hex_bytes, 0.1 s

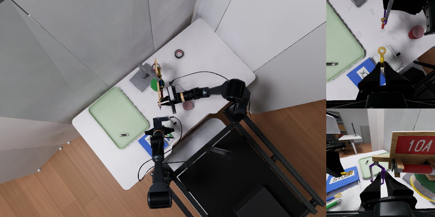R -17 1124 186, -94 26 -22, -23 0 97, 10. L -15 1139 46, 5 94 34, 99 -9 11, 9. Camera 1284, 0 99 14, 100 0 0

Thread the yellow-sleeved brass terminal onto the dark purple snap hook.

800800800800800800FFF84E7F280E7DD8698C6FFF
